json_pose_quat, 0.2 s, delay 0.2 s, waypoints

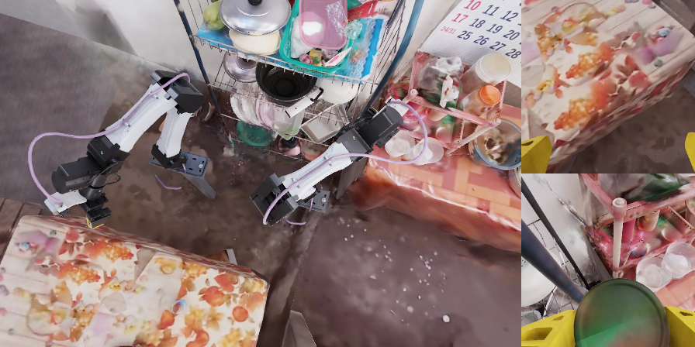R 249 -401 33, 72 -38 -58, -47 -88 0, 55. L -259 381 12, -67 39 -64, 51 86 0, 93. Camera -212 -145 868, 23 7 -97, 27 -96 0
{"right": {"position": [0.249, -0.401, 0.033], "rotation": [0.110, 0.861, -0.218, 0.447], "gripper": 0.055}, "left": {"position": [-0.259, 0.381, 0.012], "rotation": [0.412, -0.237, -0.873, -0.111], "gripper": 0.093}}

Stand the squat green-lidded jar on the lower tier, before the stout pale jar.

{"right": {"position": [0.297, -0.534, -0.003], "rotation": [0.099, 0.859, -0.167, 0.474], "gripper": 0.014}, "left": {"position": [-0.260, 0.380, 0.012], "rotation": [0.412, -0.236, -0.873, -0.109], "gripper": 0.094}}
